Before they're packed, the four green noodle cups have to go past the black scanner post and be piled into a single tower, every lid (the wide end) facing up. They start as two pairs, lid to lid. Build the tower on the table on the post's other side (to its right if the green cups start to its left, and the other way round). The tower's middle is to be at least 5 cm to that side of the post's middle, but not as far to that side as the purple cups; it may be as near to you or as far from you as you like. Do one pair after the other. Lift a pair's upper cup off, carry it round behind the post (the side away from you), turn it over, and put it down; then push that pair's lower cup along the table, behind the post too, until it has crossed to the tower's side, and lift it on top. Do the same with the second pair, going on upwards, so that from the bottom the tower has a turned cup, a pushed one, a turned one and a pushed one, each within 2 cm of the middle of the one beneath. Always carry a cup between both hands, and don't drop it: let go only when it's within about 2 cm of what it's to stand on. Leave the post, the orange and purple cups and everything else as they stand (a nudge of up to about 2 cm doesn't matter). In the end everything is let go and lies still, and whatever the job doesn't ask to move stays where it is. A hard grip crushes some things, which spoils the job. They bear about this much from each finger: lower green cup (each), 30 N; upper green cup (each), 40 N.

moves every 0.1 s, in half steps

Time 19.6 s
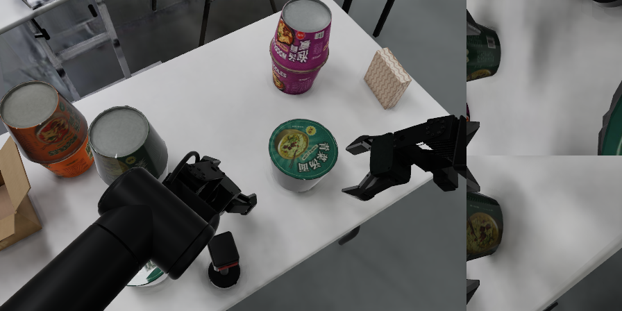C562 R555678332443581513479501402088e643580289 L498671324536580548428492569088e445590230

R504504469499506504500 L438484470503488509500
R501504470499506504500 L440486467503488509500
R497504469499506504500 L444488462504488508500
R495504468499506504500 L443490459504486508500
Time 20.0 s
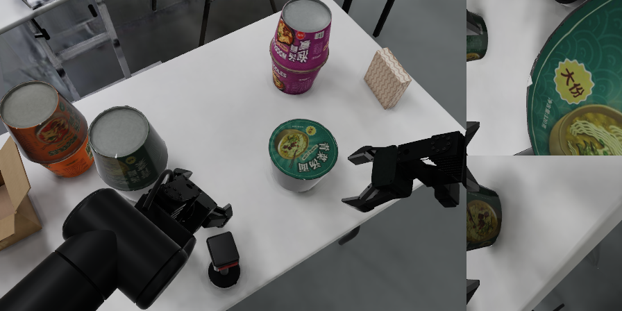C562 R555678327441579516474501403088e645579287 L486669317526581553423485562088e437588221

R493504468499506504500 L447494454503484509500
R489504466499506504500 L452496450505484511500e471510444
R484504467498506506500 L457496446505484511500e473512440
R480506465498506506500 L458498440503484509500
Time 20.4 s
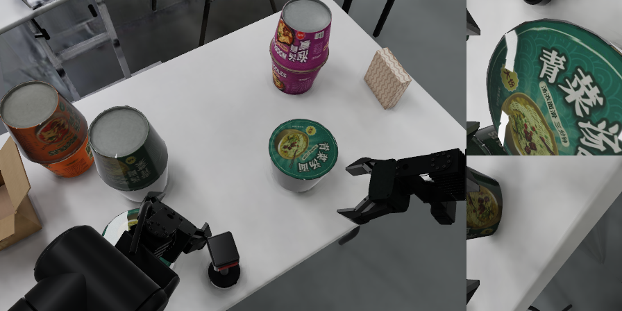C562 R552679321439577520469500405088e646580286 L475668307512581558417476551088e431589211

R476508464499506504500 L467496439503482509500
R469508460499504504500 L468496437504482512500
R464508461499504504500 L475498434502482511500
R461510464499504504500 L474498432501480513500
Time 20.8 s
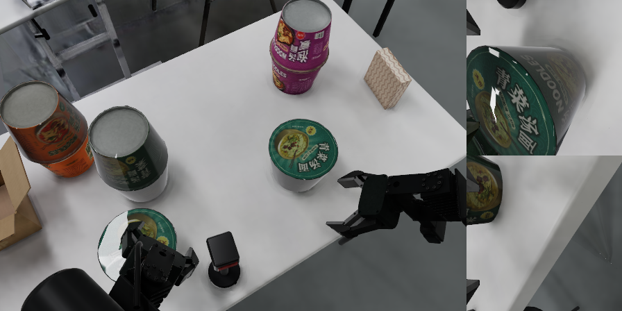C562 R547681315438575523465500406088e644583286 L468668294496580560413467538088e428590201

R456510465499504504500 L477498431501480513500
R455510467499504504500 L478496432501480513500
R449510468499504504500 L476498433502480516500
R449510472499504504500 L476498433500478517500
